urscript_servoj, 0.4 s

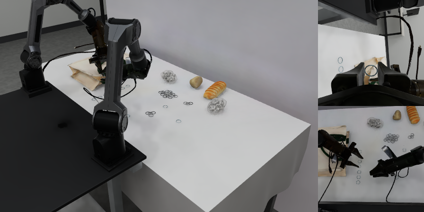R joints 28 120 -55 94 63 -46, 209 71 165, -26 89 -38, 8 41 91, 21. L joints -2 112 -61 -42 62 -41, 287 161 125, -18 -63 -76, -92 37 -9, 45. Camera -383 -967 727, 56 64 -52, 75 -66 0
servoj([0.4843, 2.0929, -0.9573, 1.6421, 1.1071, -0.8103]) # right
rq_move(200) # right
servoj([-0.0401, 1.9630, -1.0570, -0.7314, 1.0874, -0.7184]) # left
rq_move(139) # left

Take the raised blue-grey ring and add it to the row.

rq_move(212) # right
servoj([0.0898, 1.8080, -0.5096, -1.3288, 1.1338, -0.5311]) # left
